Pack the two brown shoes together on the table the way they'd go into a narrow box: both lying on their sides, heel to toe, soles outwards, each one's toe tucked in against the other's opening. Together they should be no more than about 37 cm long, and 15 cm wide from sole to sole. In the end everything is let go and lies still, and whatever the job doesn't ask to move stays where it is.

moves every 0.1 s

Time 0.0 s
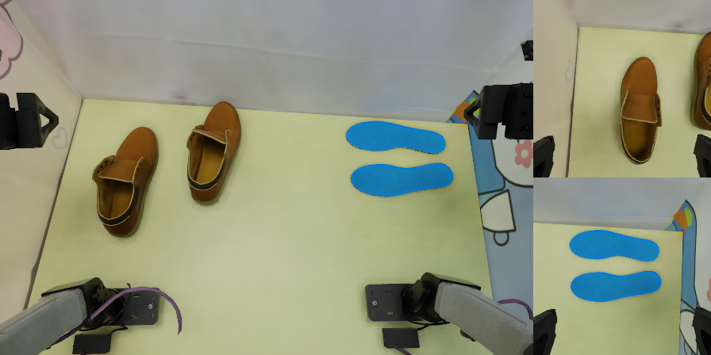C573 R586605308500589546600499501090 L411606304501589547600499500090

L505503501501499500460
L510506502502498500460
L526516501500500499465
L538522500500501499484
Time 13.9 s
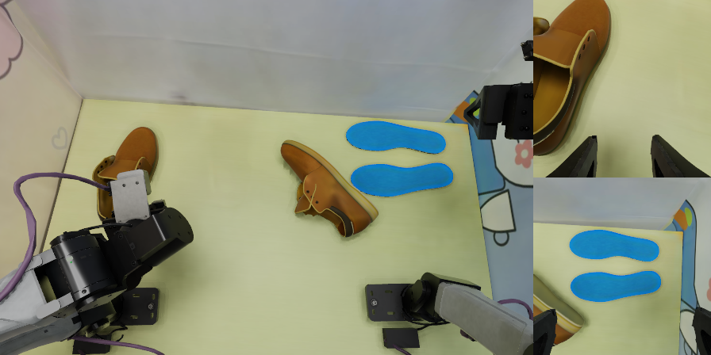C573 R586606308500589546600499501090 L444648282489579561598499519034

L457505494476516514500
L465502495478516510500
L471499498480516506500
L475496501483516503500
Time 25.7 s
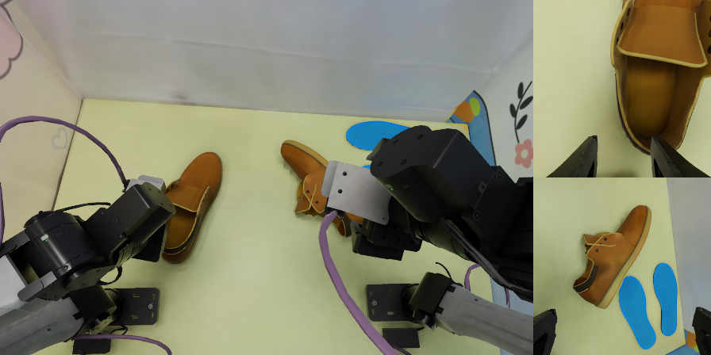C573 R534610279478589540523465591090 L446649271498595530598508483034

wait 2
L503505501498502499500
L505510504497503499500
L505518507496502499500
L504524509496502498500
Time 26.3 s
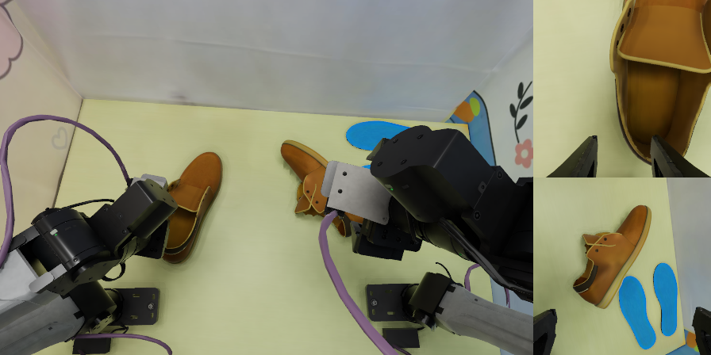C573 R534610279478589540523465591090 L446653273497596528598508483034

L503528510497502498500
L504529511498502497500
L506527511499502497500
L506525511500503497500
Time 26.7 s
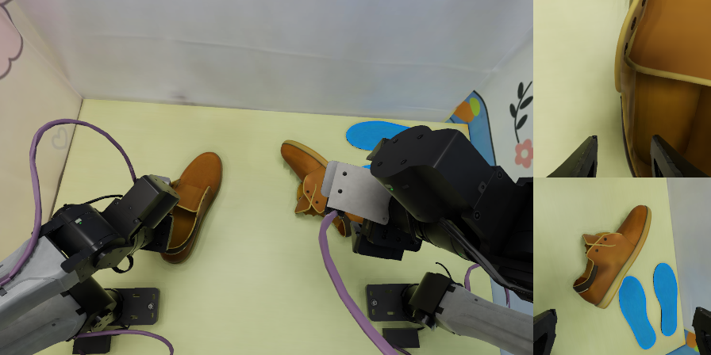C573 R534610279478589540523465591090 L444663275495597526598509484034

L507523510500503497500
L506521509500502497500
L505519507499502497500
L504517506499502497500
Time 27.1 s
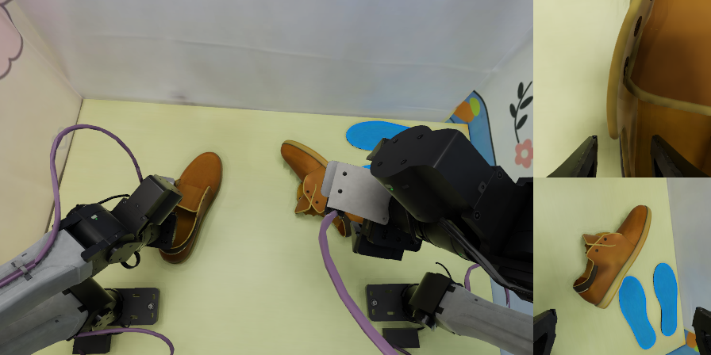C573 R534610279478589540523465591090 L444670277496597525598509484034

L504511506501501498500
L504506506502500498500
L504502504
L503501503
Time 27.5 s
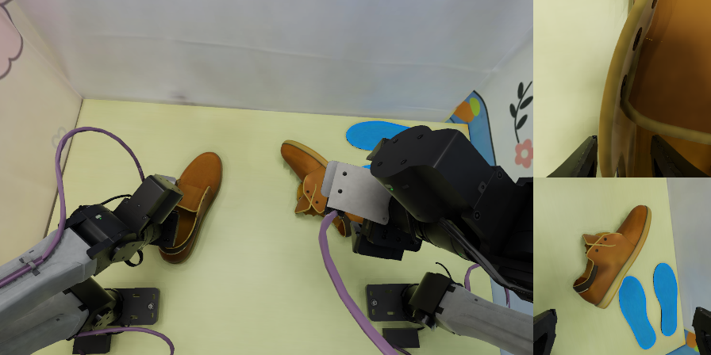C573 R534610279478589540523465591090 L444671278497596527598508484034

L502501501
hold
L501501500500500500467
L500501500499500500467
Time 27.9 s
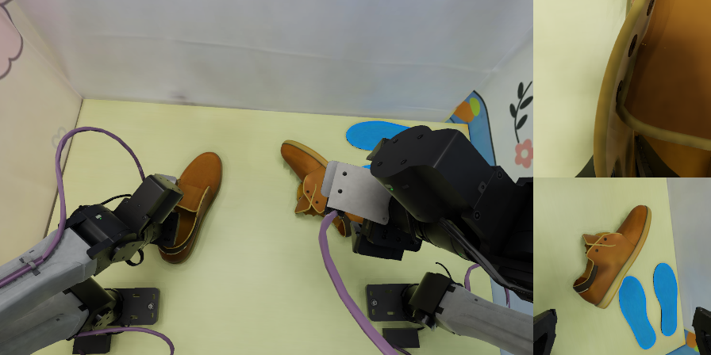C573 R534610279478589540523465591090 L445671279498596528598507484009

L500501500499500500488
L499501499499500500495
L499501499499499500495
L499501499499499500495
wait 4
R493499507506498499500 L499500499
R485498513512495498500 L498499498499500501495
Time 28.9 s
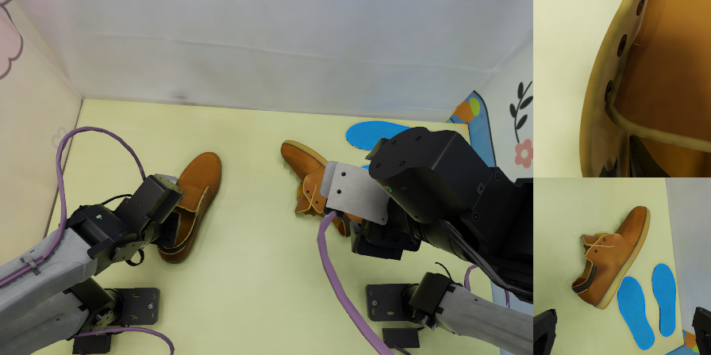C573 R533610279478588542522463590090 L445671279498596528598507483006

R471503513519490497500 L497496497
R460506512523486496500 L498493498
R448510505527482497500 L498489498
R440509502531481499500 L498485498
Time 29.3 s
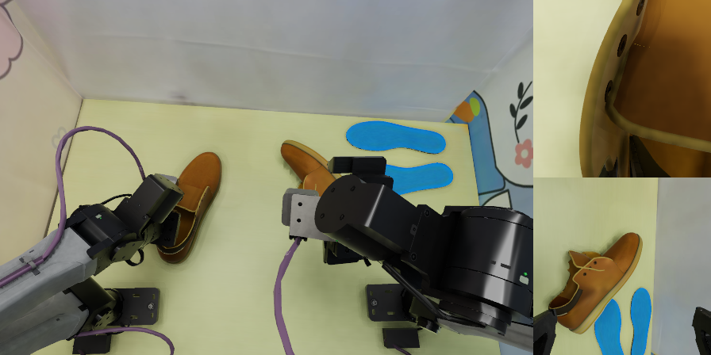C573 R521616278474581553500445584090 L445671278498596527598507484006

R437508491534480502500 L499482499
R437505483536481505500 L500479500
R442503471535481509500 L502478502
R447502462533482512500 L504478504503500498495
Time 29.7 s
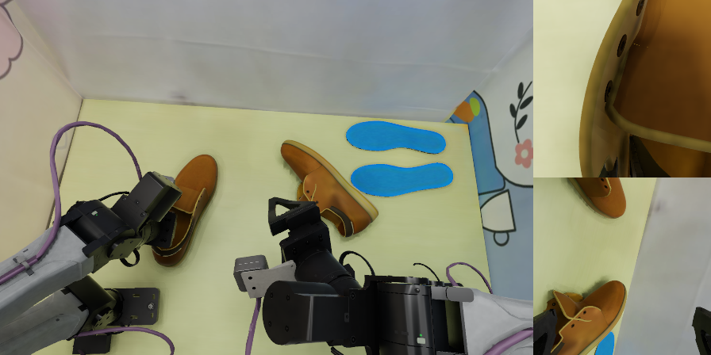C573 R503625267457562565477423559090 L443669277494597523598510484006

R455501460529484515500 L506479506504501497495
R460500462525486516500 L507481508505501496495
R469498477518491515500 L509482509506501496495
R475496489513495513500 L510483510506501495495
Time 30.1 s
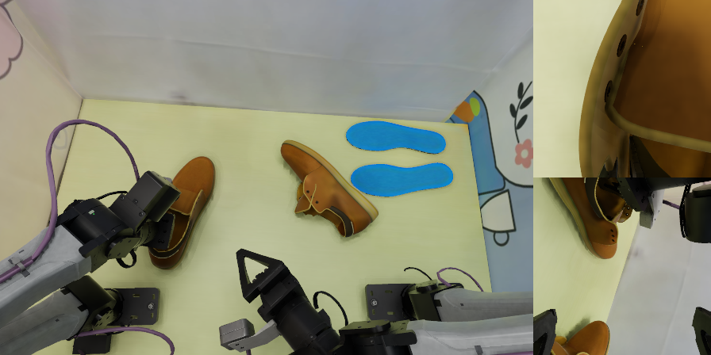C573 R493633254439544566472410534090 L442668276493597521598511484006

R481492502508500510500 L510483511507501495495
R486491509505502508500 L510484511507501495495
R490490509503502506500 L511484511507501495495
R495492508502502505500 L510485511506501495495
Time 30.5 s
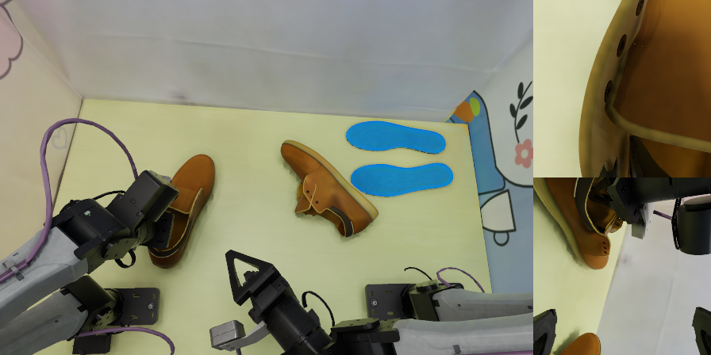C573 R489632254436537567477407530090 L443666277495597524598509485006

R497494505501502503500 L509489509505501496495
R499496504501502502500 L505495505503501498495
R499497504 L503499502
R500496504 L502500502
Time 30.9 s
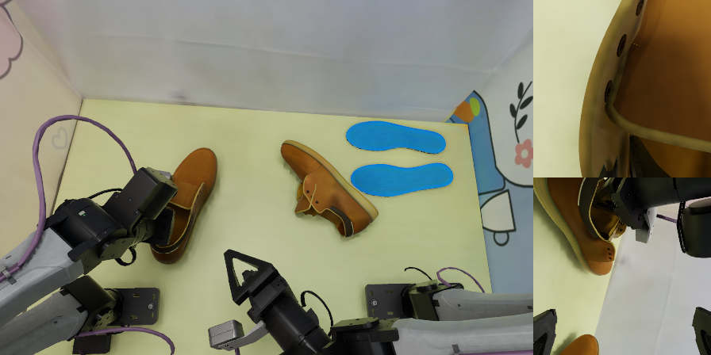C573 R488632255436536568478407529090 L444664278497596526599508485006

R500497504 L501500502
R500497503 L501500502
R500498501 L501500502
hold
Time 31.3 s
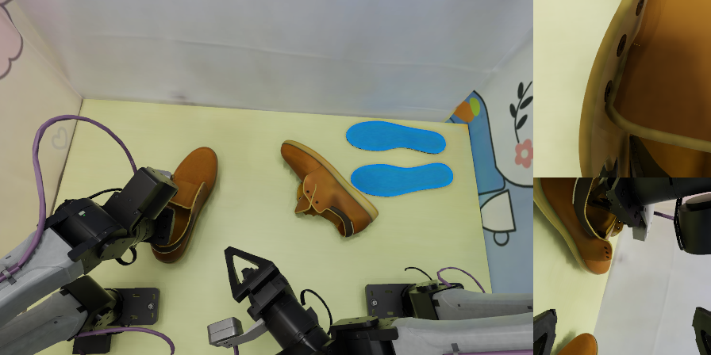C573 R488631255437535569479407529090 L444663278497596527599507485006

hold
hold
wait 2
L504499496496505500495
L508498492492509499495
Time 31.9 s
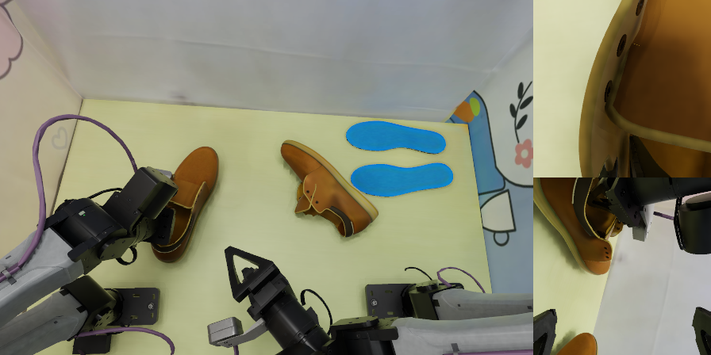C573 R488631255437535569479406529090 L445663278498596527598507483006

L519488492489516495495
L527480492486520492495
L537470494485526488495
L542465495484530485495
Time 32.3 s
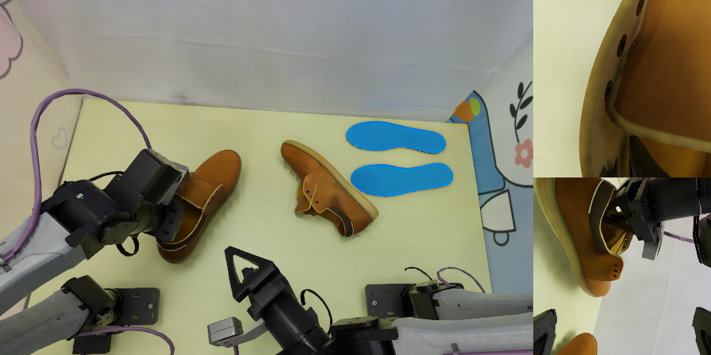C573 R488631255437535569479406529090 L454656280510598518593497464006

L544463494485532483495
L544463493485533482495
L540470491486530484495
L536476491486527486495
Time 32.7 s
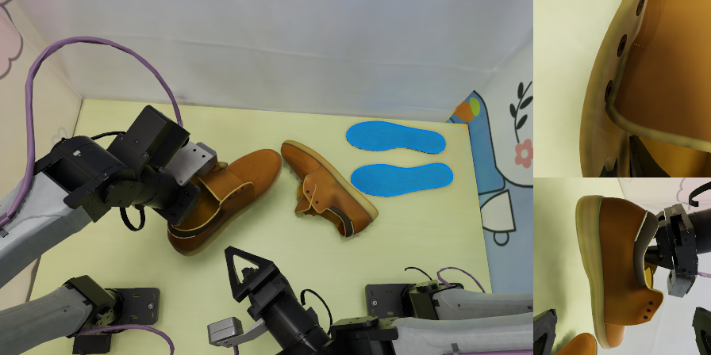C573 R488631255437535569479406529090 L467644283527596506577482439006

L526486489487521490495
L519492489488516492495
L511496487490510494495
L507498487491506495495
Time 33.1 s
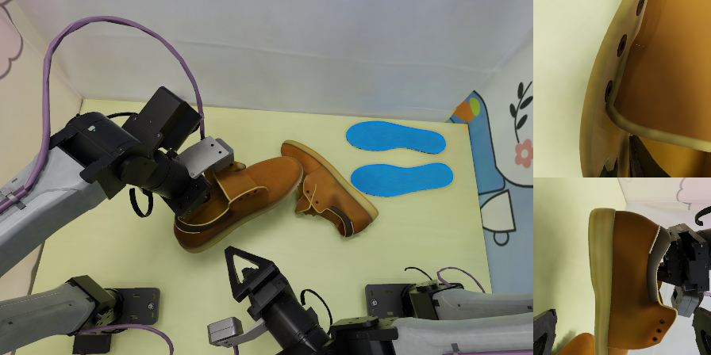C573 R488631255437535569480406529090 L472642284531595497567476430006

L505498488492503495495
L505498489492502496495
L505498490492502496495
L505498490492501496495
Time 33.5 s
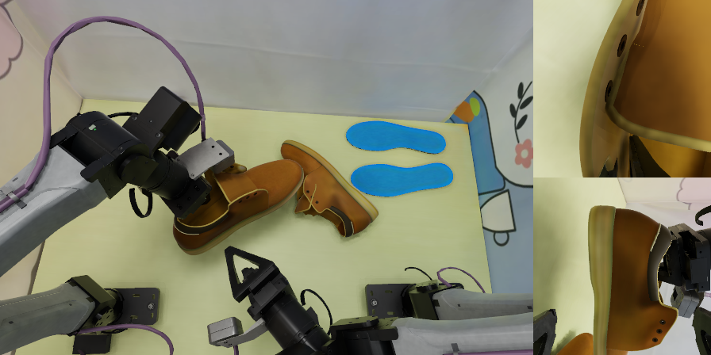C573 R488631255437535569480406529090 L472642283532595495566474429006

L504498491493501496495
L504498493495501497495
L503498495497501498495
L502499497
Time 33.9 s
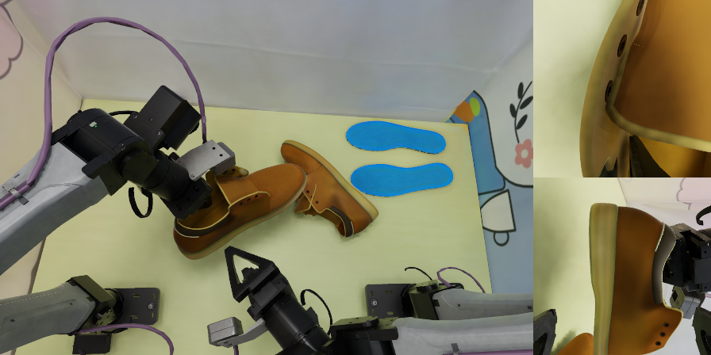C573 R488631255437535569480406529090 L473641281534593490565469430006

hold
hold
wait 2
R497499501498498501500
R494498501496497502500
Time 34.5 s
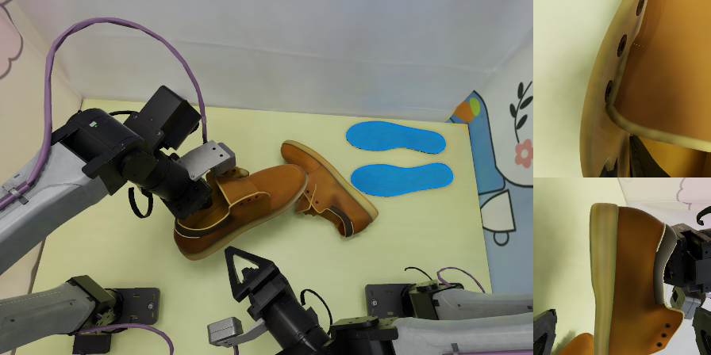C573 R488631256437536569479407529090 L473641281535593489564468430006

R490498505495497503500
R487497509495497503500
R484499511496497503500
R483503511498497502500
